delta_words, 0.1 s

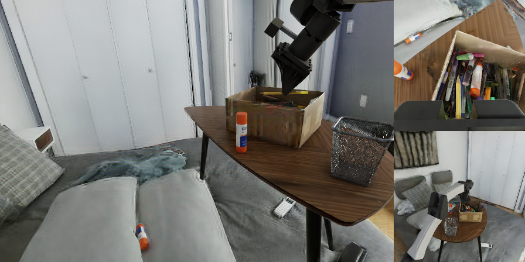R 234 167 642, -49 80 35, 40 -15 90, 5. Camera 304, -2 39 92, 100 6 0

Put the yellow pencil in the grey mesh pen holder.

R right 10 up 43 near 30 tipnear 5 cw 13 tipleft 3 close 5
